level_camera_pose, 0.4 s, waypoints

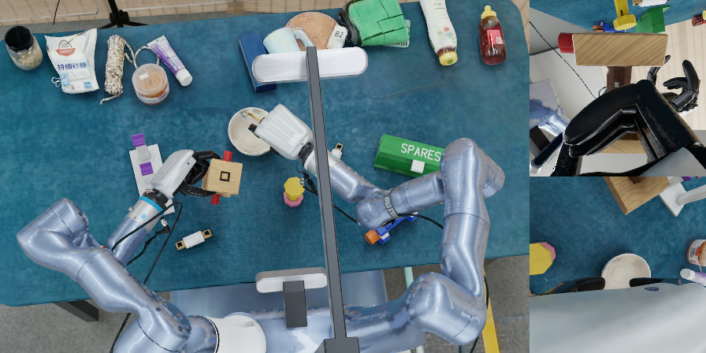R 4 1309 569, -38 92 13, -74 -38 56, 28, tips -6 95 116, -23 116 143, -25 79 89, -39 79 74, -58 82 68. L -88 1284 475, 98 20 -9, 13 -21 97, 23, tips 3 96 120, 24 116 143, 24 77 86, 39 75 74, 56 75 66. Camera 1474, 0 94 35, 100 0 0
R501827392462592513426462556028t500500500i500500500m500500500r500500500l500500500 L478821369598520491513479597023t500500500i500500500m500500500r500500500l500500500

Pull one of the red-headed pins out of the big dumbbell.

R503812376440579485423450540034 L496827361589495456544493589000
